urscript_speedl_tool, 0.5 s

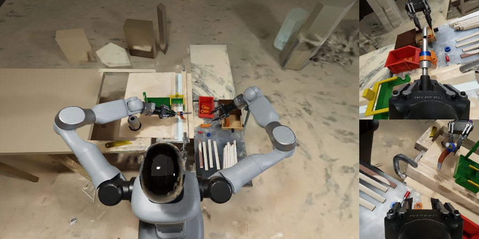R 224 1081 652, -71 70 -9, -40 -29 87, 41. L -14 1077 674, 78 59 20, -5 37 -93, 20. Camera 1215, 1 86 51, 100 -2 0

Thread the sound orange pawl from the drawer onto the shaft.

speedl(in_tool([-0.186, -0.089, -0.051, 0.71, -0.83, -0.85]), a=5) # right
rq_move(149) # right
speedl(in_tool([0.000, 0.000, 0.000, 0.00, 0.00, 0.00]), a=5) # left
rq_move(255) # left
